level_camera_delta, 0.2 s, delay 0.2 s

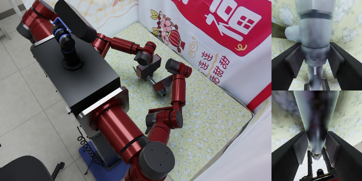R 131 1091 665, -42 87 24, -77 -21 -60, 32. L 73 1098 738, 0 100 0, 79 0 62, 40. Camera 1128, 0 86 50, 100 0 0

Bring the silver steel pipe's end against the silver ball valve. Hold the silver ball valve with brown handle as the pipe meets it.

R498503502500500500468 L500502500500500500460
